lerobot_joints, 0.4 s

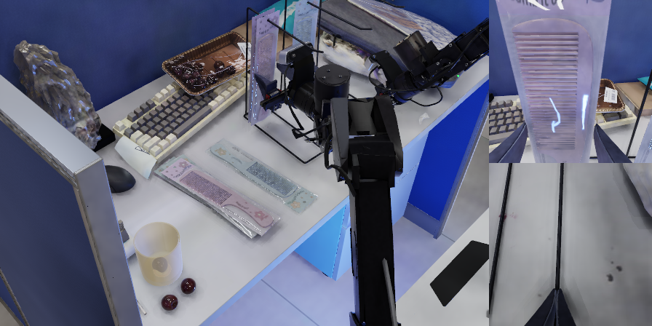R joints 4 103 49 5 -4 13, 420 -257 12, 61 10 -78, -5 -98 -17, 4. L joints -41 129 83 50 -38 5, 531 -9 167, 100 -5 0, -5 -100 -3, 60. Camera -135 694 843, 52 -49 -70, -69 -73 0
{"right_j1.pos": 3.7, "right_j2.pos": 102.7, "right_j3.pos": 48.6, "right_j4.pos": 5.3, "right_j5.pos": -3.8, "right_j6.pos": 12.7, "right_grip.pos": 5, "left_j1.pos": -40.6, "left_j2.pos": 129.5, "left_j3.pos": 82.6, "left_j4.pos": 50.3, "left_j5.pos": -37.6, "left_j6.pos": 5.2, "left_grip.pos": 69}

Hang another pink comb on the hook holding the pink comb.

{"right_j1.pos": 3.7, "right_j2.pos": 102.7, "right_j3.pos": 48.6, "right_j4.pos": 5.3, "right_j5.pos": -3.8, "right_j6.pos": 12.7, "right_grip.pos": 0, "left_j1.pos": -40.1, "left_j2.pos": 130.3, "left_j3.pos": 84.3, "left_j4.pos": 49.5, "left_j5.pos": -36.5, "left_j6.pos": 5.1, "left_grip.pos": 53}
